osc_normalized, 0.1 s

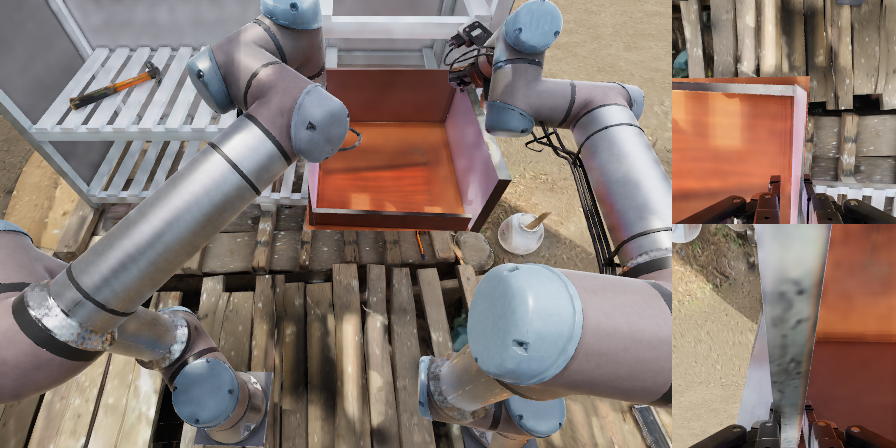R 645 -246 576, 66 -1 -75, 0 100 -1, 19. L 418 109 572, 15 -1 -99, 0 100 -2, 20. Camera -109 36 1076, 57 4 -82, 3 -100 -3

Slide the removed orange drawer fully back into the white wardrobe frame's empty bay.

[-0.001, 0.000, 0.002, 0.000, 0.000, 0.000, -0.19, 0.006, -0.004, 0.011, -0.005, -0.003, -0.003, 1.00]
